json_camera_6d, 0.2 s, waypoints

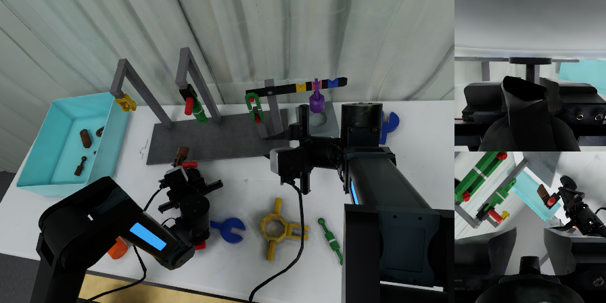R 88 -8 613, -79 -9 61, 7 97 23, 33. L -108 63 799, -22 -65 73, -91 40 8, 27. Camera 705, -26 -49 -84
{"right": {"position": [0.088, -0.008, 0.613], "rotation": [0.613, -0.225, 0.757, 0.072, 0.970, 0.231], "gripper": 0.033}, "left": {"position": [-0.108, 0.063, 0.799], "rotation": [0.340, 0.646, 0.683, -0.914, 0.397, 0.080], "gripper": 0.027}}

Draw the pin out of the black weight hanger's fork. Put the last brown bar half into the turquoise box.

{"right": {"position": [0.088, -0.008, 0.613], "rotation": [0.613, -0.223, 0.758, 0.070, 0.971, 0.229], "gripper": 0.034}, "left": {"position": [-0.108, 0.065, 0.796], "rotation": [0.337, 0.644, 0.686, -0.915, 0.395, 0.078], "gripper": 0.028}}
